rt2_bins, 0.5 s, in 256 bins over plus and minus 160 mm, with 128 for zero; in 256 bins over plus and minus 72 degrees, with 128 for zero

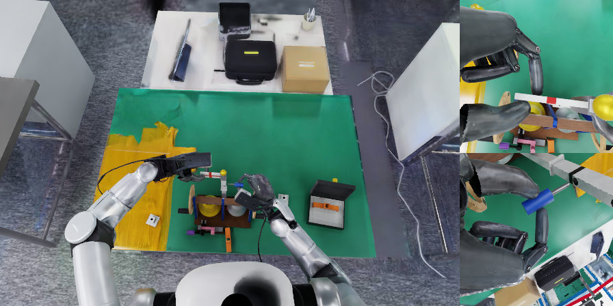R 451 -38 215, 30 76 -58, 94 -12 33, 13, tips 62 135 58, 39 125 139, 26 99 68, 2 107 71, -20 113 68. L 460 84 300, -42 -62 -66, -87 49 9, 9, tips 44 -128 75, 7 -123 143, -8 -97 68, -29 -99 69, -49 -98 67. Camera 79 14 1326, 41 -2 -91, -3 -100 1

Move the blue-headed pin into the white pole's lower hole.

0 128 136 128 128 128 128 255 128 128 128 128 128 128 128 128 128 128 128 128 128 128 128 128 129 128 128 128 128 248 128 128 128 128 128 128 128 128 128 128 128 128 128 128 128
